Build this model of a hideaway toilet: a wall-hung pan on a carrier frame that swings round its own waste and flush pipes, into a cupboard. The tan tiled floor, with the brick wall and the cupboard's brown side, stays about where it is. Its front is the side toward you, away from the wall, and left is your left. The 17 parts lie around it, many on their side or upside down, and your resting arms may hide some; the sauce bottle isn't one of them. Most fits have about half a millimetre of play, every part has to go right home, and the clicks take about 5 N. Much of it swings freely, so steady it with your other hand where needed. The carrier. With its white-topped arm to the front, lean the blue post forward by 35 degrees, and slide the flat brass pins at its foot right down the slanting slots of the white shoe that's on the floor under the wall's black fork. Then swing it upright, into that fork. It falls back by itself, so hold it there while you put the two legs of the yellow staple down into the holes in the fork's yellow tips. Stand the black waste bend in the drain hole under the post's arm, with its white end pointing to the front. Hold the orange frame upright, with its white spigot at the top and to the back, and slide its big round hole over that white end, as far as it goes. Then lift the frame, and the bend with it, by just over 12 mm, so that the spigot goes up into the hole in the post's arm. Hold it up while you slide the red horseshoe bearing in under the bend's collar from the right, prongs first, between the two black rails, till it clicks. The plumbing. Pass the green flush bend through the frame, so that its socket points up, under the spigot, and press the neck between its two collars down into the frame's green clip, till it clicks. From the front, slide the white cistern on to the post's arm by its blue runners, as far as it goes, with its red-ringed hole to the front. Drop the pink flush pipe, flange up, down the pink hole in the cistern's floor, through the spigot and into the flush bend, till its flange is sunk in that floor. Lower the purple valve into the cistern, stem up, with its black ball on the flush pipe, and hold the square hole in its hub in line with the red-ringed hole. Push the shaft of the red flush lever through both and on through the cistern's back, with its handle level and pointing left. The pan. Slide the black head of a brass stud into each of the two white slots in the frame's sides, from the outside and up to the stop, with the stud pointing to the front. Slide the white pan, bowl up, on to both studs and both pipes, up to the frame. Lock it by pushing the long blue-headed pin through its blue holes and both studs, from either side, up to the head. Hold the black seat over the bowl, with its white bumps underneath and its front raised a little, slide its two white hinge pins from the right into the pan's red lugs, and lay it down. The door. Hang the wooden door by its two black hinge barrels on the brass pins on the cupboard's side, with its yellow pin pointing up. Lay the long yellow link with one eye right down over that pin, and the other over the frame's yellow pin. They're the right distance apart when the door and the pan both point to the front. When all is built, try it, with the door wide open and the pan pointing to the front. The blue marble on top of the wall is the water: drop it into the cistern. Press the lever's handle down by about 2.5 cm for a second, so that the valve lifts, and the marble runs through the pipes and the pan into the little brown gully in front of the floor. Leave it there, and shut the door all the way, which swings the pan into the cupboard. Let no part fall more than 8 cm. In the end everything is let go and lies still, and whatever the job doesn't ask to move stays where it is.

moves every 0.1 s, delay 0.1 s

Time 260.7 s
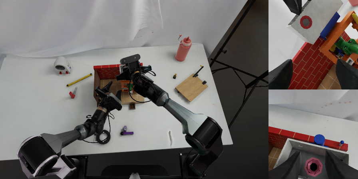C565 R493671361476563574595499531035 L474685344534521592562568461060

hold
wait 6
L505508500493501496500
L511516500487502492500
L515522499482501490500
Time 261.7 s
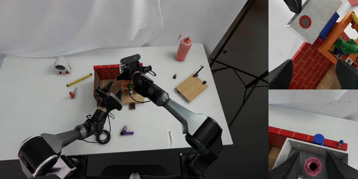C565 R494671361476563574595499531035 L475686344534524591564565459060

L516525498480501489500
L516526496479501489500
L515526495478500489500
L514525494478499490500
